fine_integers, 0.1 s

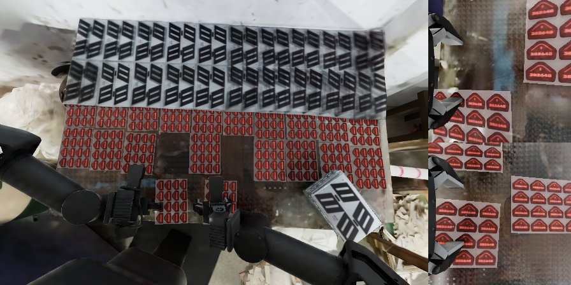R 182 -79 4, 15 18 -97, 42 -90 -10, 95. L 66 141 -1, -17 -3 -98, 37 -93 -4, 96. Camera 275 -50 751, 15 7 -99, 39 -92 0
18175,-7904,360,-29184,-6255,-2712,9516,6611,14063,-104,-30696,-5950,2800,9575

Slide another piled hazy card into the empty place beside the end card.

18043,-7672,289,-29271,-6278,-2724,9395,6608,14075,-103,-30697,-5947,2795,9355
